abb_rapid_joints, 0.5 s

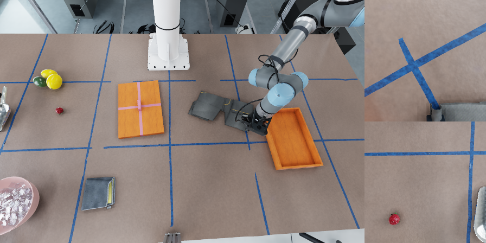R joints 83 -97 105 -92 141 9, 438 -711 219, -5 12 -99, -2 -99 -12, 88. L joints -47 -109 -85 -111 -121 -24, 524 404 23, 0 0 -100, -49 -87 -1, 12. Camera 848 4 825, -42 6 -91, 5 100 4
T_ROB_R: MoveAbsJ [83.1,-96.8,105.1,-91.8,140.6,9.2], vmax, fine, tool0;
T_ROB_R: g_MoveTo 87.6;
T_ROB_L: MoveAbsJ [-47.1,-109.4,-85.1,-111.3,-120.6,-24.4], vmax, fine, tool0;
T_ROB_L: g_MoveTo 11.9;

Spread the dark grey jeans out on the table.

T_ROB_L: MoveAbsJ [-47.6,-128.0,-69.2,-108.8,-120.6,13.0], vmax, fine, tool0;
T_ROB_L: g_MoveTo 0.0;
